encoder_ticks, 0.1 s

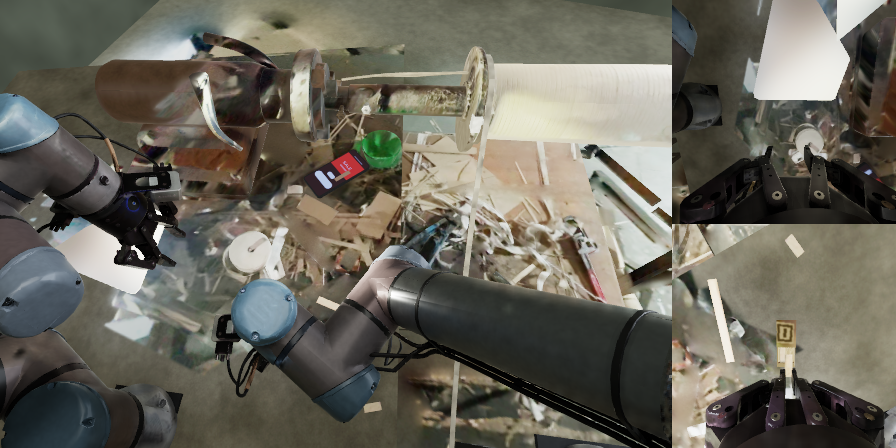R joints 148 -70 115 -145 -88 -7, 182 152 41, 7 16 -98, -91 42 0, 12. L joints 60 -122 134 -107 -98 61, 292 340 189, 0 -17 -98, 100 -2 0, 51. Camera 56 -22 759, 47 12 -87, 12 -99 -7
3731,1249,3360,402,1041,1973,12,2731,665,3571,828,929,2747,51

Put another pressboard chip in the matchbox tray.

3732,1258,3369,384,1041,1973,11,2731,665,3571,828,929,2747,51
